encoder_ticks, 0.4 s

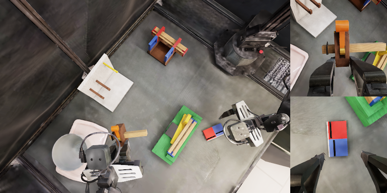R joints 40 0 41 -35 44 93, -129 -168 55, 22 37 -90, 87 -49 1, 64. L joints 13 -21 41 28 28 -60, 126 110 192, 35 -62 -70, -68 -68 27, 24. Camera 97 35 766, 12 -14 -98, -77 -64 0
2498,2044,2519,1650,2551,3109,64,2192,1809,2511,2365,2370,1371,24

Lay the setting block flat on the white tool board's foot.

2501,2045,2513,1643,2547,3113,65,2184,1818,2510,2356,2368,1383,0
